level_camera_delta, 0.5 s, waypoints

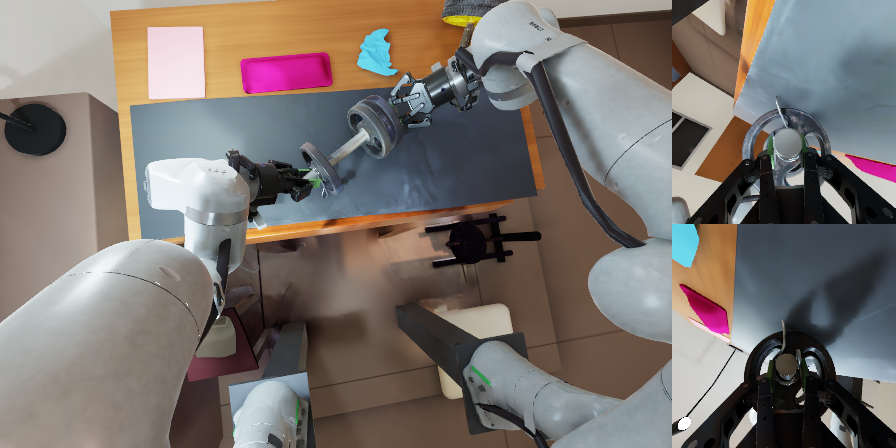R 187 661 340, -70 69 -19, 58 40 -71, 38. L -16 663 170, 74 64 21, -58 45 68, 36. Camera 737, 7 99 8, 100 -7 0

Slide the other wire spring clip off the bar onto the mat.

R498502495499499499462 L501499501500500500516
